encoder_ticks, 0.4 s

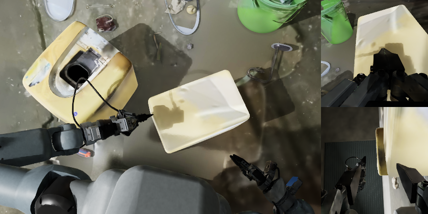R joints -97 16 -3 91 109 -15 -71, 217 -229 325, 47 88 0, 0 0 -100, 50. L joints 111 -4 -19 -129 -25 -18 -6, 289 95 383, 52 -78 -34, -85 -47 -24, 0. Camera 104 17 1443, 20 5 -98, 23 -97 0
941,2231,2019,3083,3283,1879,1242,50,3305,2003,1833,577,1766,1840,1976,0

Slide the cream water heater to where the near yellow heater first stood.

941,2231,2019,3083,3283,1879,1242,50,3318,1859,1906,616,1898,1830,1958,0
